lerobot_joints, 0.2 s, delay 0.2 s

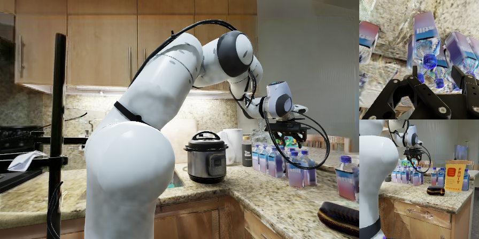R joints -3 34 1 -83 2 147 0, 839 -33 216, 51 -2 -86, 4 100 0, 62. Camera -77 -273 334, 61 79 3, 79 -61 -2
{"j1.pos": -3.3, "j2.pos": 33.8, "j3.pos": 1.0, "j4.pos": -82.6, "j5.pos": 1.7, "j6.pos": 147.3, "j7.pos": -0.5, "grip.pos": 72}

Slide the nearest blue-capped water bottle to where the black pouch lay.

{"j1.pos": -3.0, "j2.pos": 39.4, "j3.pos": 0.9, "j4.pos": -78.2, "j5.pos": 1.5, "j6.pos": 149.6, "j7.pos": -0.2, "grip.pos": 72}
